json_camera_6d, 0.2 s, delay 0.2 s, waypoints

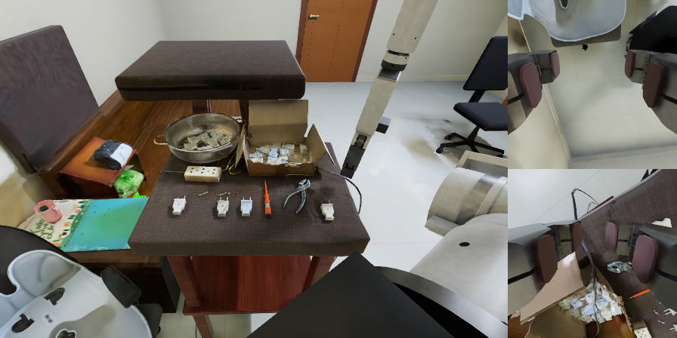R 273 -1 691, -6 75 65, -54 52 -66, 44. L -618 374 389, 4 79 61, 99 3 -10, 102. Base. Head -35 40. Camera 515, 0 -76 -65
{"right": {"position": [0.273, -0.001, 0.691], "rotation": [0.839, 0.394, -0.376, -0.541, 0.524, -0.658], "gripper": 0.044}, "left": {"position": [-0.618, 0.374, 0.389], "rotation": [0.104, -0.613, 0.783, 0.994, 0.035, -0.105], "gripper": 0.102}, "base": [0.000, 0.000, 0.000], "head": [-0.611, 0.697]}

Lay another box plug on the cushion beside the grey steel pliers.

{"right": {"position": [0.279, -0.013, 0.723], "rotation": [0.979, 0.189, -0.080, -0.183, 0.625, -0.759], "gripper": 0.046}, "left": {"position": [-0.618, 0.373, 0.389], "rotation": [0.113, -0.610, 0.784, 0.993, 0.041, -0.111], "gripper": 0.102}, "base": [0.000, 0.000, -0.001], "head": [-0.607, 0.696]}
